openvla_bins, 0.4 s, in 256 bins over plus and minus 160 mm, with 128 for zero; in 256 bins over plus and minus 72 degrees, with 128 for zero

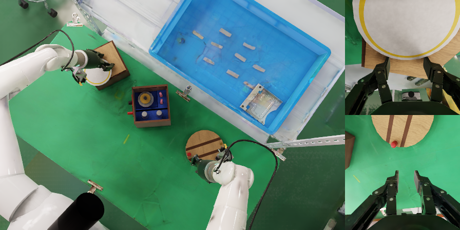R 91 206 1334, -19 8 98, 55 84 4, 28. L -292 -242 1510, 26 -13 96, -74 -66 11, 60. Camera 1539, 0 -16 -99

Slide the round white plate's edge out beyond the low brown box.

128 128 128 128 128 128 81 113 143 93 118 134 120 96
